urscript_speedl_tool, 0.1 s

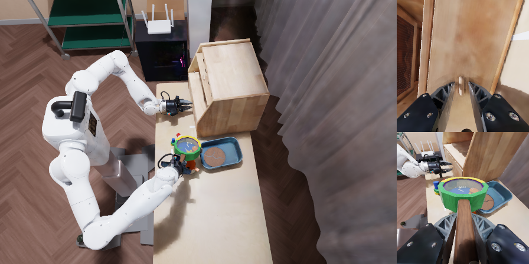R -75 1195 452, 20 72 66, 96 0 -29, 24. L -39 1346 891, 98 17 12, -14 97 -21, 25. Camera 1431, 1 89 46, 100 -1 0

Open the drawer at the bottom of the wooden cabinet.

speedl(in_tool([0.015, -0.021, 0.013, 0.05, 0.06, -0.01]), a=5) # right
rq_move(255) # right
speedl(in_tool([0.000, 0.000, 0.000, 0.00, 0.00, 0.00]), a=5) # left
rq_move(194) # left
